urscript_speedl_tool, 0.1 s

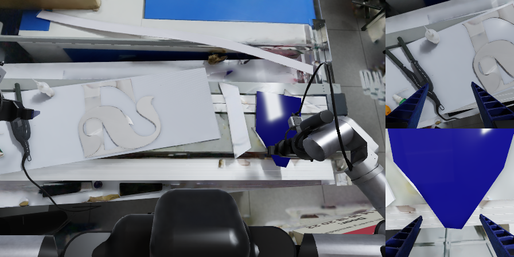R 376 823 130, -1 100 8, 100 1 -3, 100. L -469 684 235, 6 93 37, 99 0 -17, 79. Camera 860, 5 96 26, 100 -5 0

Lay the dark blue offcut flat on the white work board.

speedl(in_tool([0.000, 0.000, 0.000, -0.01, 0.00, 0.02]), a=5) # right
rq_move(9) # right
speedl(in_tool([0.000, 0.000, 0.000, 0.00, 0.00, 0.00]), a=5) # left
rq_move(60) # left
